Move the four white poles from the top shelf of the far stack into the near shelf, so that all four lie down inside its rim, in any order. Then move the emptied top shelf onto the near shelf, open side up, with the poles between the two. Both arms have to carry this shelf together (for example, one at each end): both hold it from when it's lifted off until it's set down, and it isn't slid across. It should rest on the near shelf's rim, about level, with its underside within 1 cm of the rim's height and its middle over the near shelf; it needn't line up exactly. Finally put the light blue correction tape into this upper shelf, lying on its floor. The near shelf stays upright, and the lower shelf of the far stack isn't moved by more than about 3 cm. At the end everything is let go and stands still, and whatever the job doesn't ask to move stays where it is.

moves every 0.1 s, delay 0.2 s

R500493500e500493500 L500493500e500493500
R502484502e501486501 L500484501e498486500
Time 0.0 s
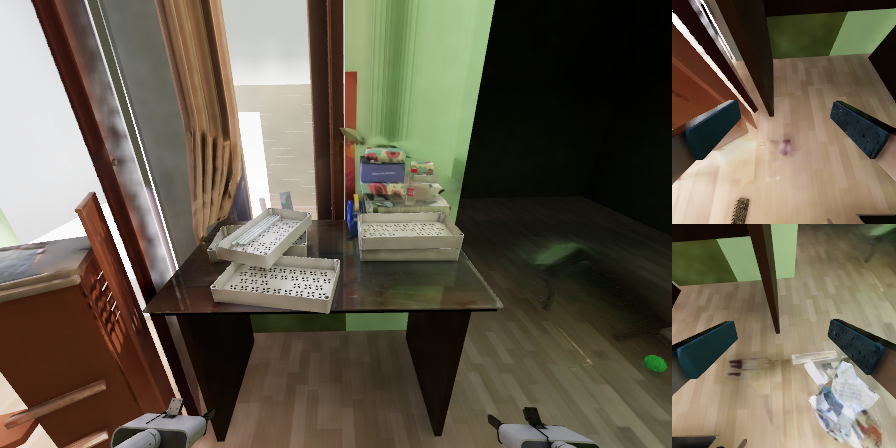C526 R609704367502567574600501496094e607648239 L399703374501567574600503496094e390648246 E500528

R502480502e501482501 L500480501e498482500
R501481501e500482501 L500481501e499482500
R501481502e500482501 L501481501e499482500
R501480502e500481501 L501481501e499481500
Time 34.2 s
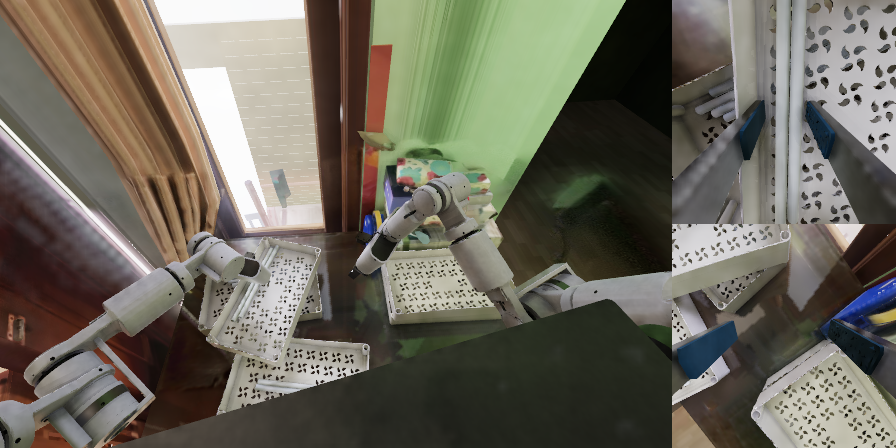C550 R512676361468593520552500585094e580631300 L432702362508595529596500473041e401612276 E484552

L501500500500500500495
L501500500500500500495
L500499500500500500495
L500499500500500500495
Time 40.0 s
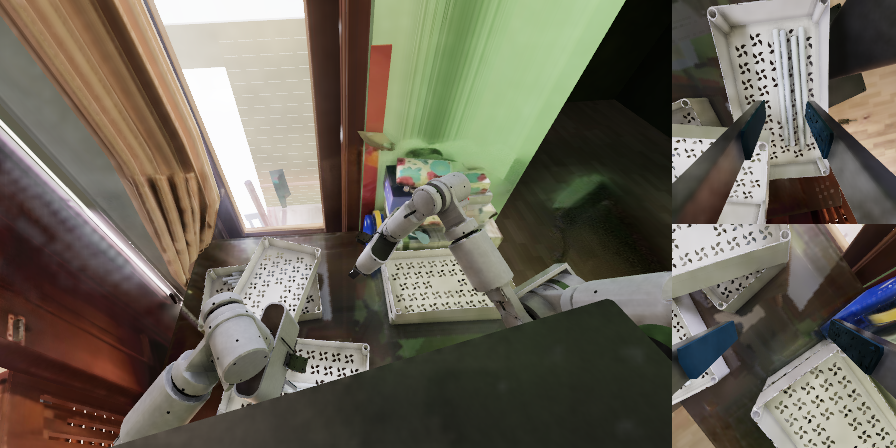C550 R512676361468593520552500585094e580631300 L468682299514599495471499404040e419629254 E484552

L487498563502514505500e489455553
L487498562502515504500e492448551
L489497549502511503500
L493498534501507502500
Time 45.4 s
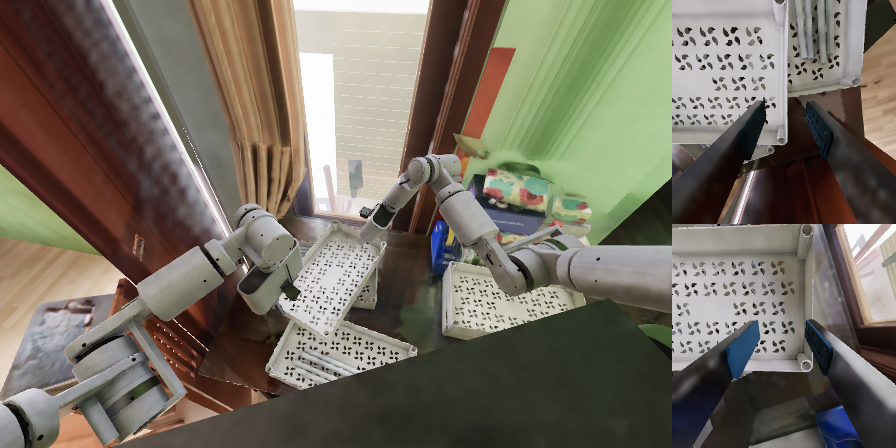C550 R517684393470594519552500585045e575617318 L463683331505600496447499415040e417605280 E484552

R500523508 L500528499
R500525499 L500526499
R500522499 L500522500
R499512500e495493504 L500512500
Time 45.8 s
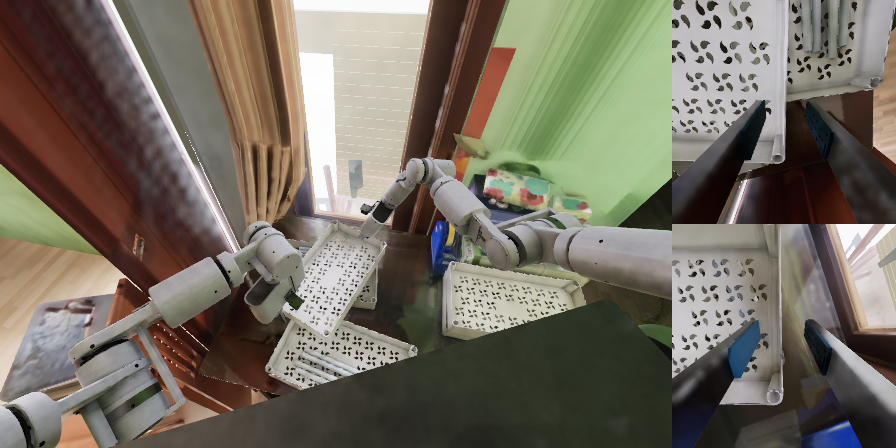C550 R518696399470594519553500585045e571609323 L463695330503600497448499414040e418606280 E484552

R500503500e497495503 L500503500
hold
hold
hold
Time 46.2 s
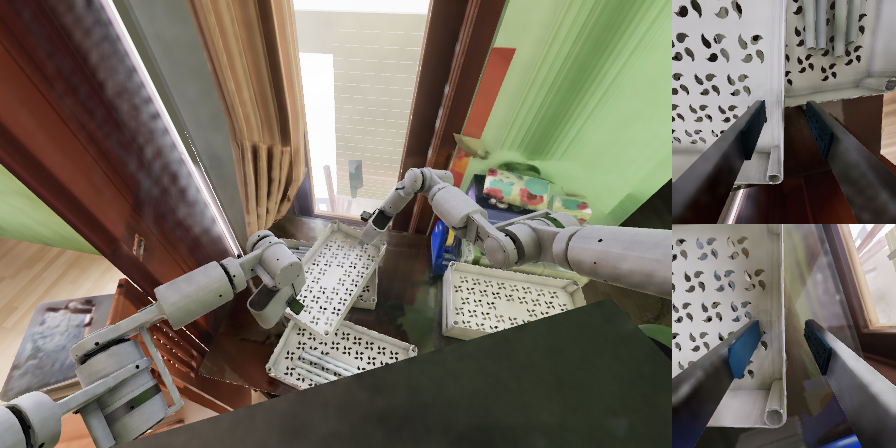C550 R518699398470594518553500585045e571609323 L463697330503600497448499414040e418605280 E484552

hold
L501499501
L501500502
R500500500499500500460 L501500502500500501460
R500500500499500500460 L500499501500500501460
R499499500500500500466 L499499501500500500470e500501499
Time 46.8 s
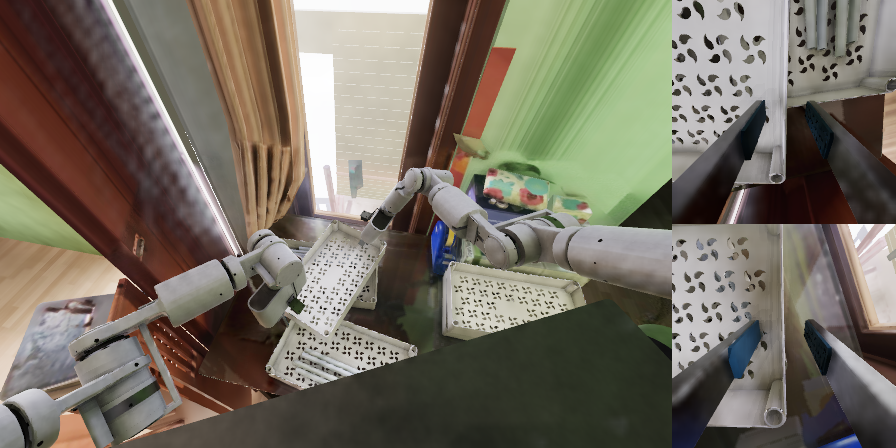C550 R518698399470594518553500585034e571609324 L463698330503600497448499415030e418604281 E484552

R500500500500500500479 L500500500500500500484e500504498
R500500500500500500492
hold
hold
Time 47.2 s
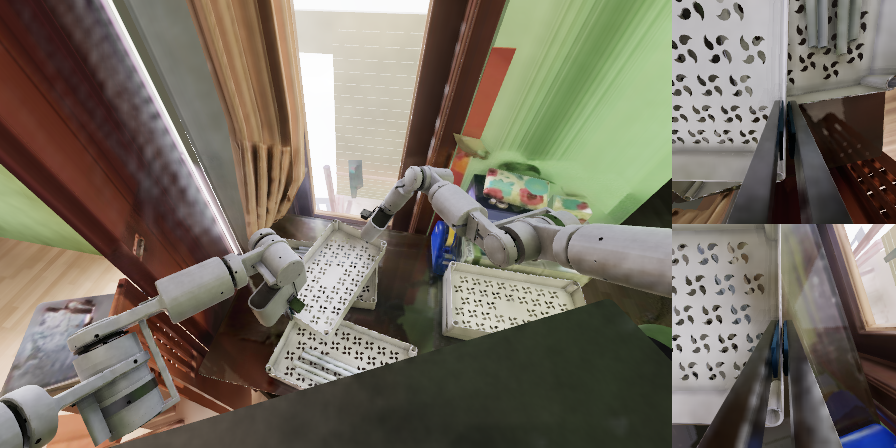C550 R518698400470594519553500585003e571608324 L463697331502600497447499415003e419602282 E484552

hold
R500489500 L500489500
R500478500 L500478500
R507476487500505500498 L494475498500505500498e491510495
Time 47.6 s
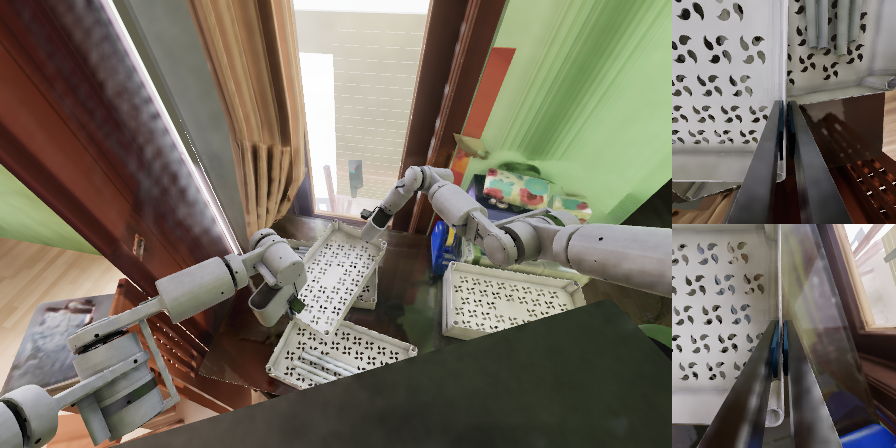C550 R518697399470594518553500585003e572610323 L463696330502600496447498415003e418603282 E484552

R515477473500510500498 L489477495500511500498e489516492
R522491456499515499498 L487488492500515500498
R525499449500518499498 L484497492500518500498
R524503444500520500498 L485500492500519500498
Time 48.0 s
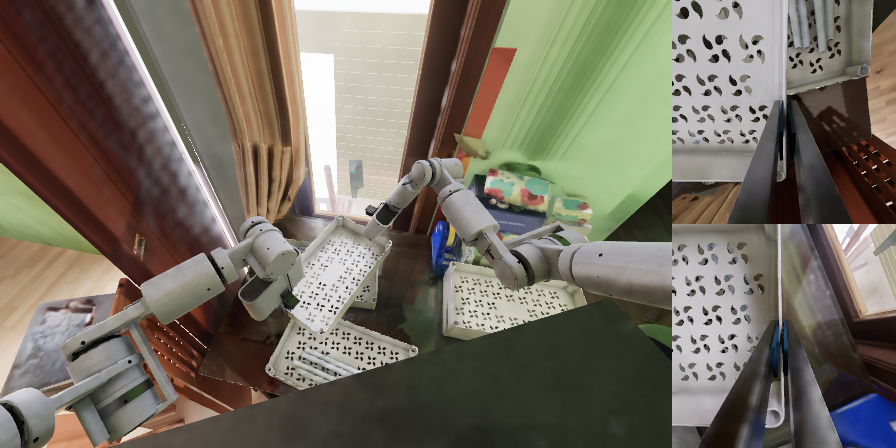C550 R523687390474594523564499577003e579621313 L460686329502600497436499423003e414606280 E484552

R522502444500519500498 L486500494500519500498e492513491
R520502442499519500498 L488500495500519500498e497513491
R519501442500519500498 L491500496500519500498
R516500441500519500498 L493500497500519500498
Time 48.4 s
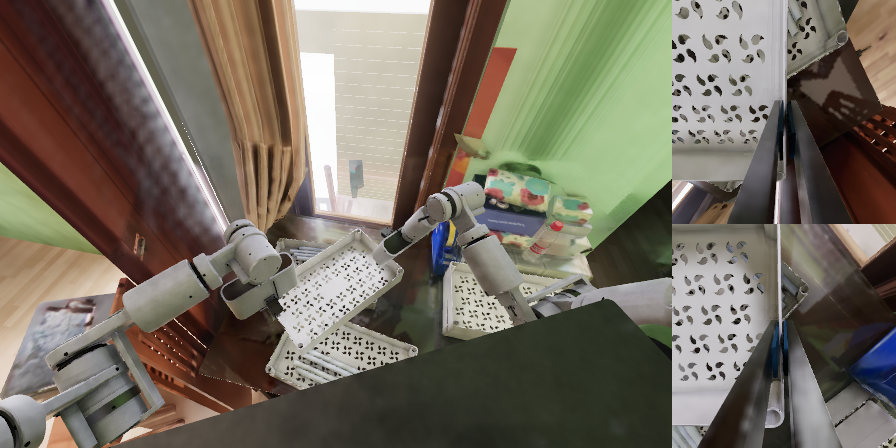C550 R532687366482594529584500555003e587635294 L453687327501600497416499445003e408609279 E484552

R514501440500519500498 L494500498500519500498
R511500439500520500498 L496500499500519500498e503504497
R520502435500521498498e569430611 L499500500500520499498e507505496
R526505424499525497498e525424604 L504500499499521499497
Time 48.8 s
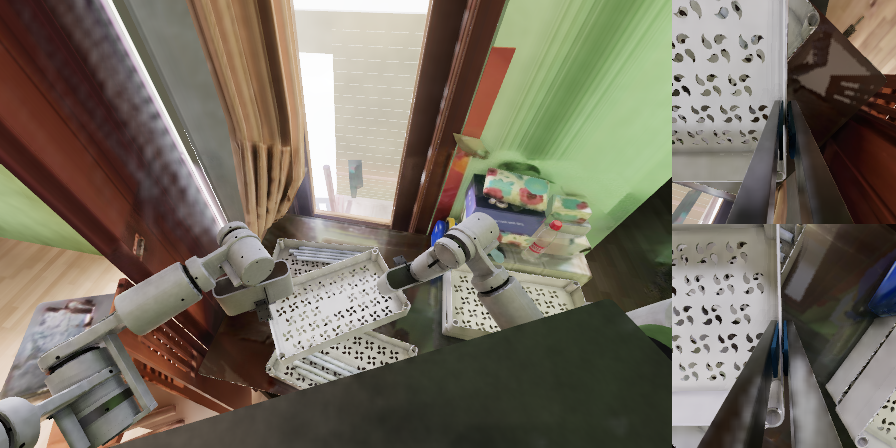C550 R534687343490594533596500529003e597634293 L448687326498600496404497472004e406610278 E484552

R530506418500528497498e487434584 L508499500500521499497
R527504418501529496498e457457554 L511499501500521499497
R523501421503529496498e443485520 L513499500500521499497e512500499
R513499426504526497498e440511486 L515499500500521499497e515502497
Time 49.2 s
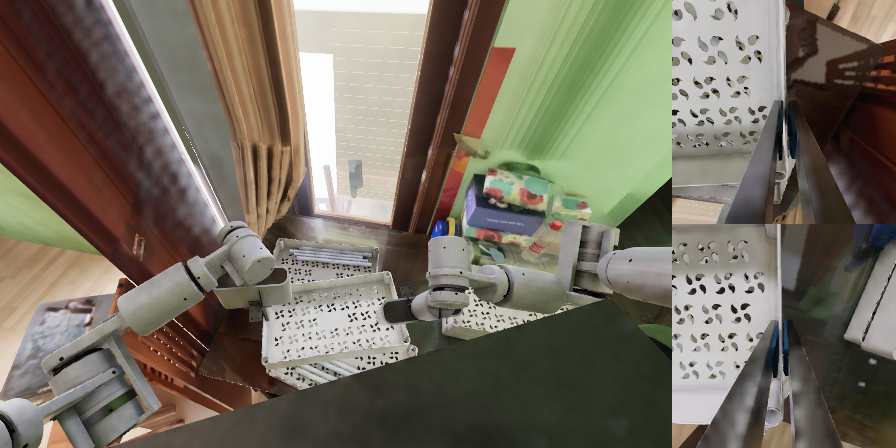C550 R537688319498595532600500504003e600624310 L449687326497600495400497499004e408610278 E484552

R501498431502522499498e447526463 L514500498500520499498
R494504444500517500498 L513505498500517499498
R493510453500514500498 L512511498500515500498
R495516473500508500498 L507516498500508500498
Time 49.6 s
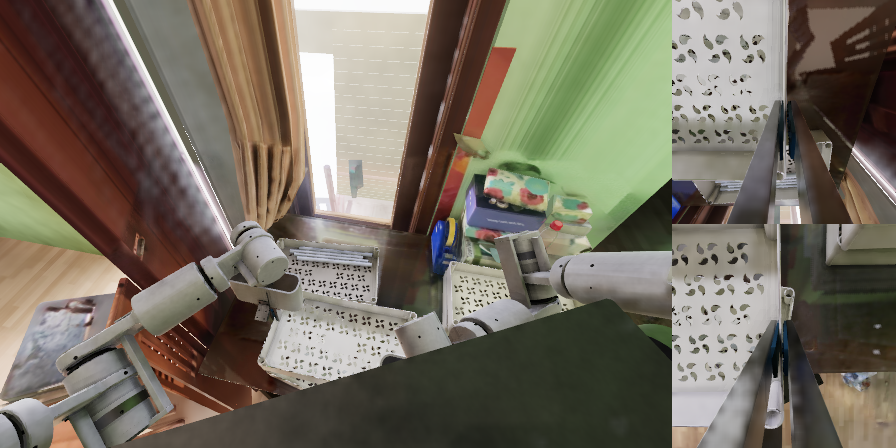C550 R538688292511593534596499472003e583627306 L457688326499600496404500528003e413610278 E484552

R498519491 L502520499e510507493
R500515499e502498504 L500515500e509506493
R500509500e499496506 L501509500
R499506501 L501506500
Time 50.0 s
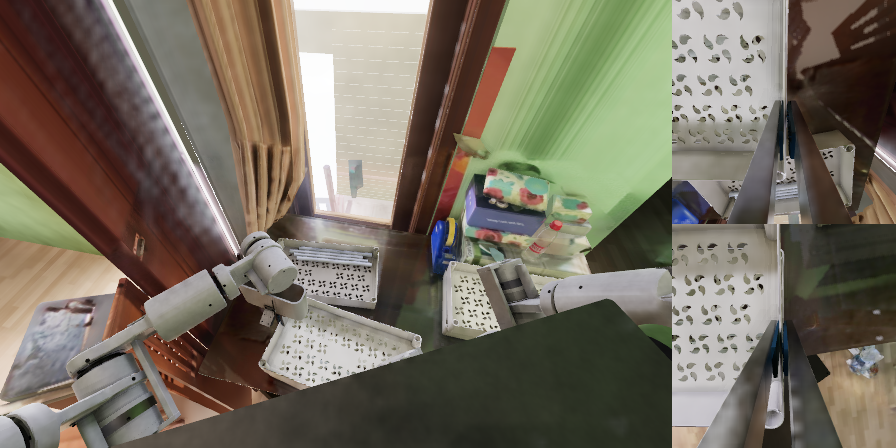C550 R537695285514594533594499465003e578631298 L459695325499600496406500535003e416611276 E484552

R500505500 L500505500
R500503500 L499503500
hold
hold
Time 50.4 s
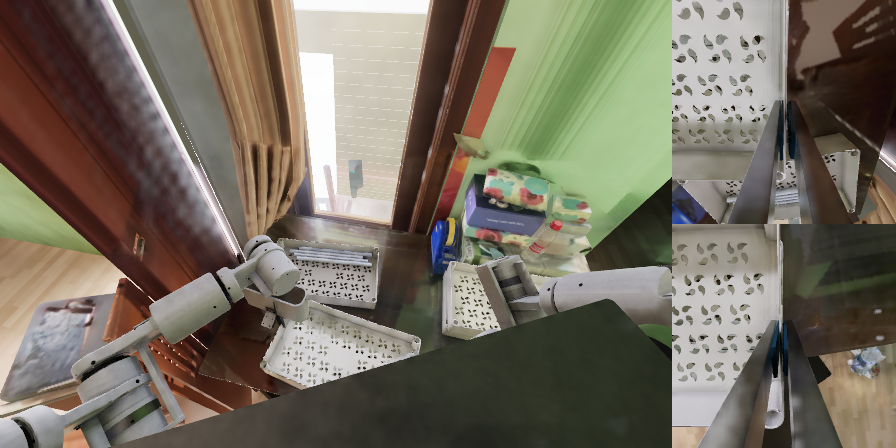C550 R537697285514593533593499465003e579630299 L459696325499600496406500535003e417611276 E484552

hold
R500499499500500501534 L501500500500501500534
R500499500500500501534 L501500500500501500534
R500500500500500500525 L500499499500500500525
R500500500500500500512 L500499500500500500512
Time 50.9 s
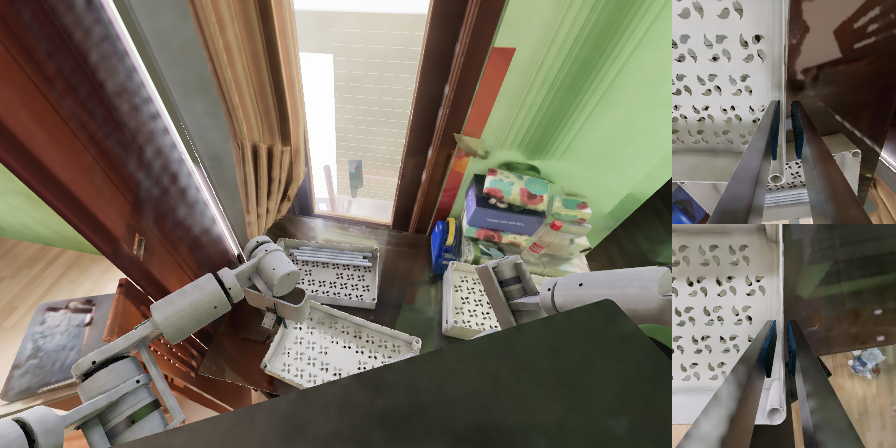C550 R537697285513593533594499465030e579630299 L459697325499600496406500535030e417612276 E484552

hold
hold
hold
R503489508 L500487500
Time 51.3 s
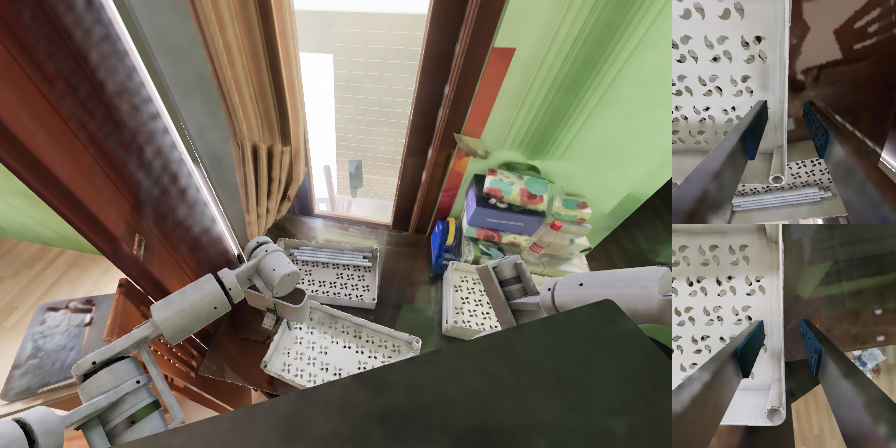C550 R537697285513593533594499465036e579630300 L459697325499600496406500535036e417611276 E484552

R505479516 L500474500
R512466529501500500528 L500469500
R518457539502500499528 L500469500
R532471545507497498518e489426575 L499482501
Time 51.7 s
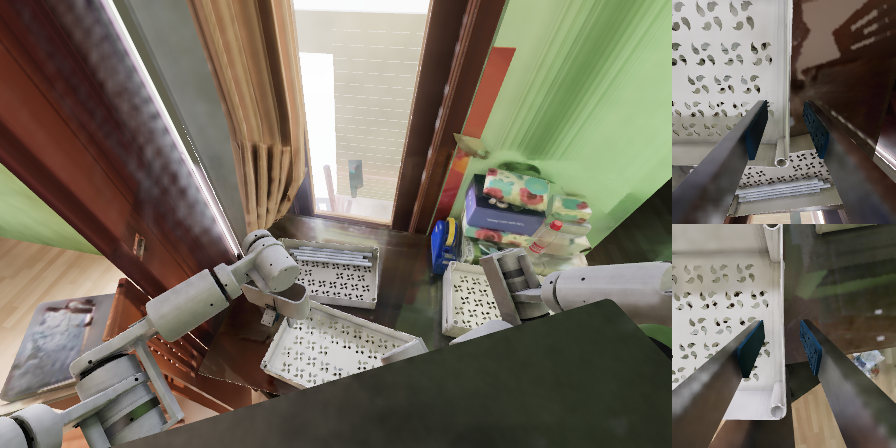C550 R540686293513593533593499465052e578618312 L460687325499600496407501536036e416610277 E484552

R543487548512493498505e464388581 L500495501
R551492553515491496500
R551492554515492496500
R549494548514493497500
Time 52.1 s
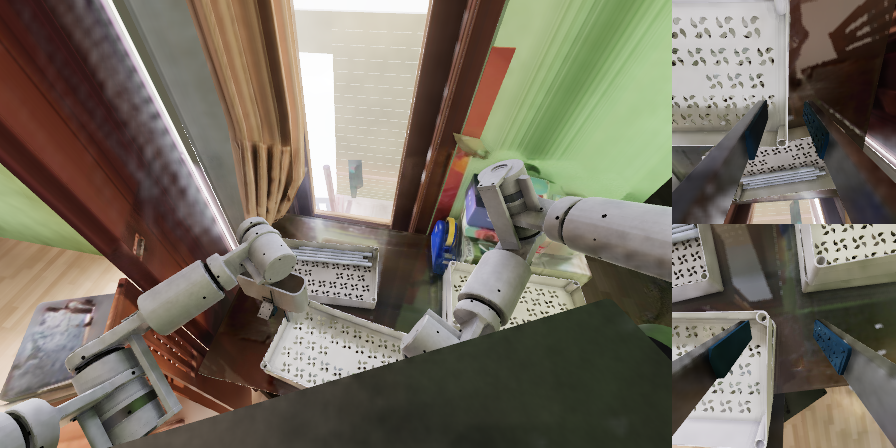C550 R556682310513587547596502471064e576598330 L460685325499600496406501535036e416609278 E484552

R549494546514493498500e529488507
R549495546513493498500e543495506 L500503500
R551495546513493497500 L499504500
R551495546514493497500e556500503 L499505500
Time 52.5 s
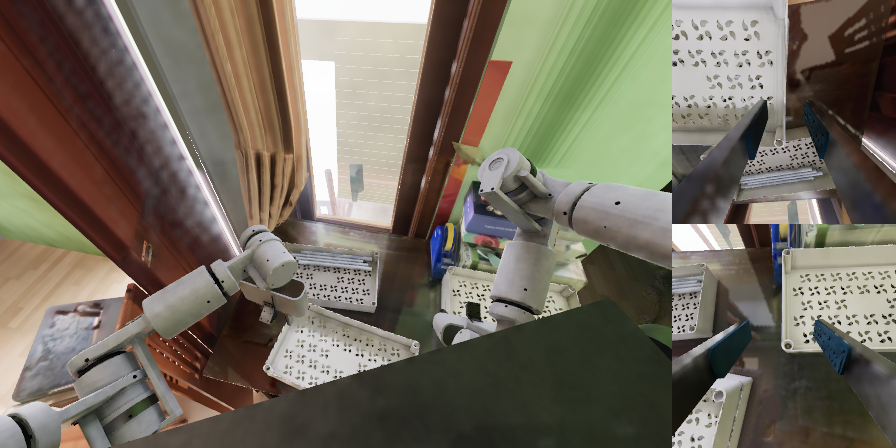C550 R577686330509575565598503482064e585593334 L459689325499600496406500535036e416611277 E484552

R550495545514493498500e563499499 L500505500
R551496544514494498500 L500504500
R550496544513494497500
R538496535510495498500e550493491
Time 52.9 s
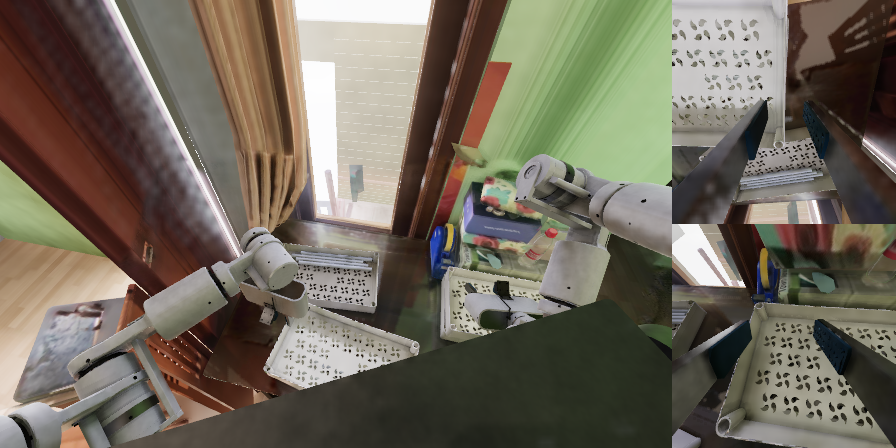C550 R598684349505560580600502493064e606592335 L459690325499600496406500535036e416611277 E484552

R528497525507496498500e551494488
R517498513504499500500
R506499503
hold
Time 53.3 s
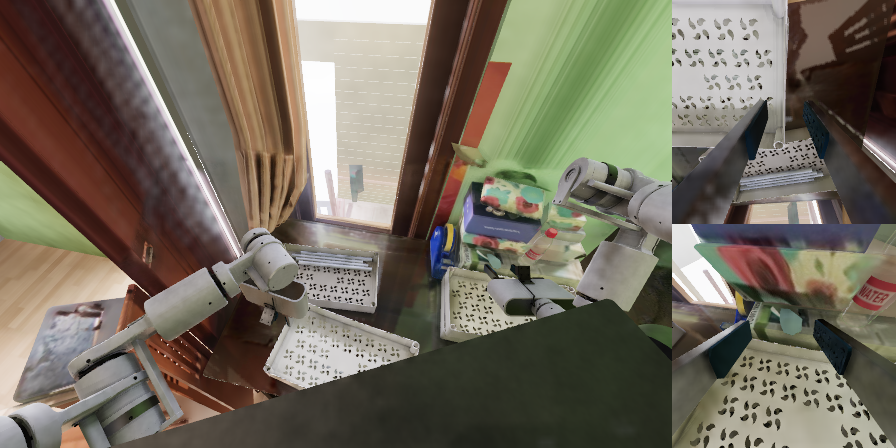C550 R611683361502550587600499499064e621590332 L459691325499600496406500535036e416611276 E484552

hold
hold
R501501510500498500495
R502501520500496500495
R502500525500495500495e523484496
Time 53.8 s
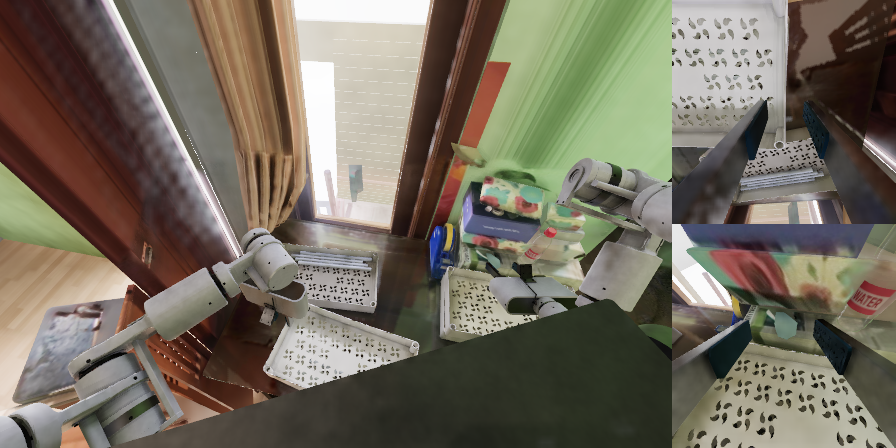C550 R610684362499551586600500501061e624588331 L459691325499600496406500535036e416611276 E484552

R502501525500495500500e529485492
R504507516
R501514506
R499518503e512514488
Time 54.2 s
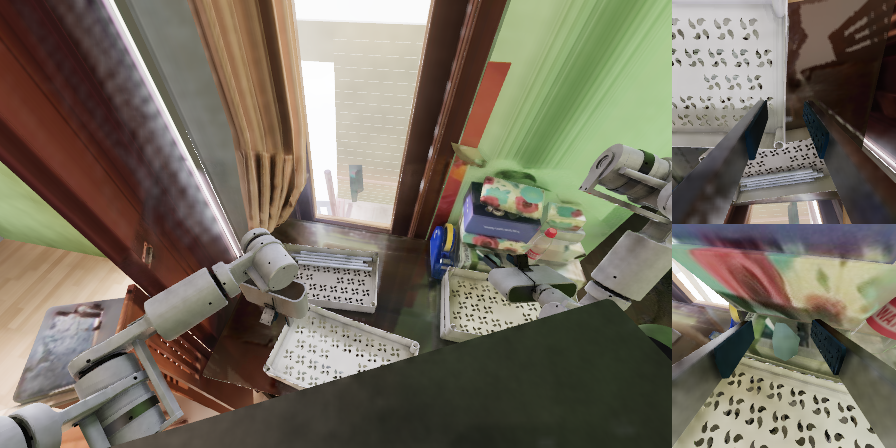C550 R612685371495550586600500506058e630585330 L459691325499600496406500535036e416611276 E484552

R500518503e516514485
R503510501500501500495
R501503499500500500495
R500500500500500500491
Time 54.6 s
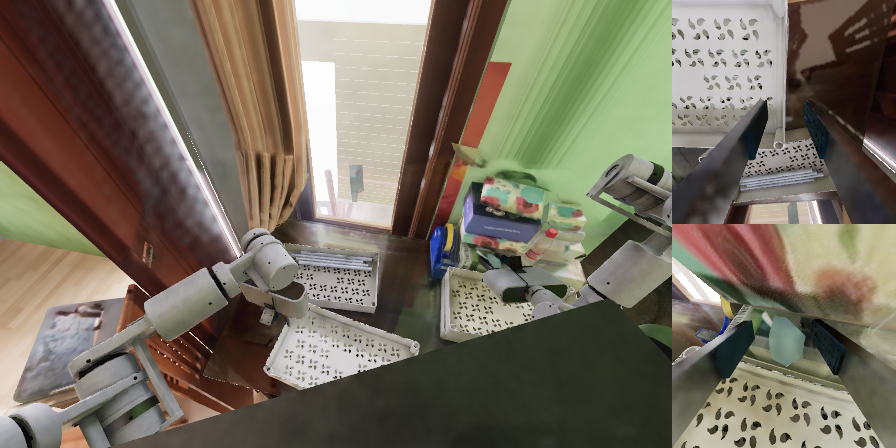C550 R611692372495551586600499506056e632589327 L459691325499600496406500535036e416611276 E484552

R500499500500500500491
R500500500500500500491
R500500500500500500491
R500499500500500500491
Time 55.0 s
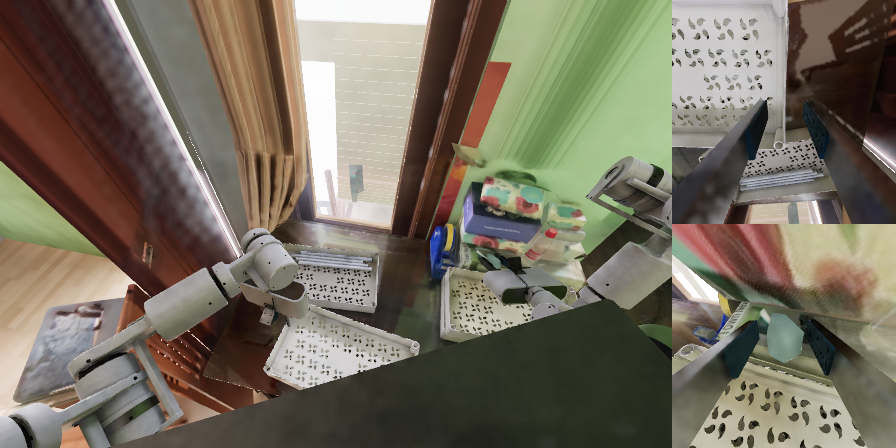C550 R611692372495551586600500506044e633590326 L459691325499600496406500535036e416611276 E484552

R500499500500500500491
R500500500500500500491
R500500500500500500491
R500499500500500500491
